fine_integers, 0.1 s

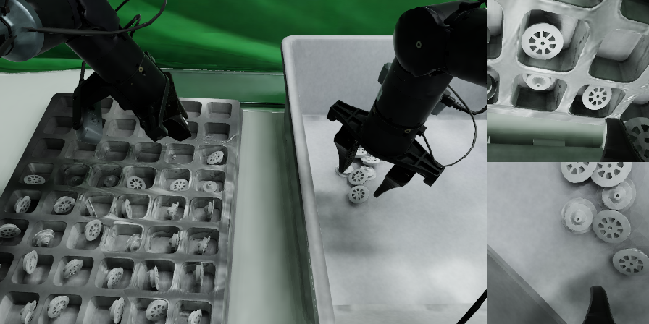R 397 -122 72, 9 9 -99, -63 -76 -12, 48. L 473 129 85, 16 -42 -89, 97 25 5, 27. Camera 29 33 509, 66 1 -75, 2 -100 1
39745,-12169,7233,-28495,10302,-819,4796,47269,12902,8451,16777,21484,-3314,2664

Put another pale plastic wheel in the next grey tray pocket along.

40106,-12427,6754,-28663,10792,-1022,4798,47166,13481,7800,16862,21871,-3308,436
